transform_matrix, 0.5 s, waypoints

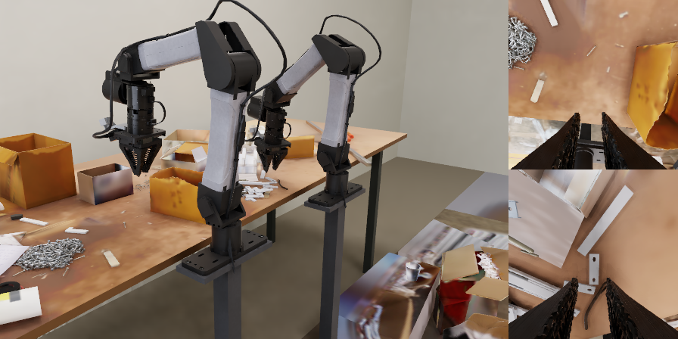R 257 -258 44, 15 -6 -99, -34 -94 0, 33. L 250 248 157, 8 2 -100, 16 -99 -1, 26. Camera -580 854 454, 60 -74 -29, -78 -63 0
right matrix: 0.930 -0.336 0.147 0.257 -0.332 -0.942 -0.057 -0.258 0.158 0.004 -0.987 0.044; gripper: 0.033
left matrix: 0.984 0.163 0.076 0.250 0.162 -0.987 0.021 0.248 0.079 -0.009 -0.997 0.157; gripper: 0.026

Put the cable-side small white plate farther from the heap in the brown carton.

right matrix: 0.928 -0.338 0.154 0.259 -0.333 -0.941 -0.060 -0.261 0.165 0.005 -0.986 0.009
left matrix: 0.984 0.163 0.075 0.250 0.162 -0.987 0.021 0.248 0.077 -0.009 -0.997 0.156
